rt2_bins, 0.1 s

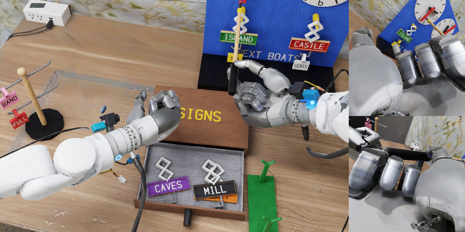R 645 -22 267, 47 82 31, 12 -41 90, 11, tips -38 -150 230, -39 -171 232, -15 -140 134, 6 -140 130, 26 -146 123. L 622 145 169, 97 25 0, 25 -97 0, 49, tips -46 141 226, -46 203 228, -16 156 126, 5 157 121, 24 162 112. Camera 36 -18 883, 59 12 -80, 20 -98 0

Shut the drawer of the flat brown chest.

0 130 129 127 128 128 128 255 128 128 128 128 128 128 128 128 128 128 128 128 128 128 128 128 128 128 128 128 128 114 128 128 128 128 128 128 128 128 128 128 128 128 128 128 128
